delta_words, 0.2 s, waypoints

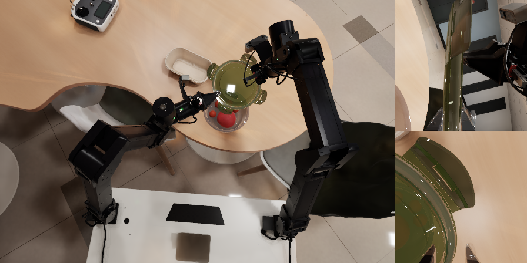R 214 722 425, -14 95 29, 89 0 45, 24. L 72 744 363, 89 -2 46, 12 -95 -28, 14. Camera 915, 1 95 30, 100 -2 0

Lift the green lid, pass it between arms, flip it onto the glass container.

R right 33 up 21 near 7 tipaway 2 open 1 L right 0 tipaway 0 close 14
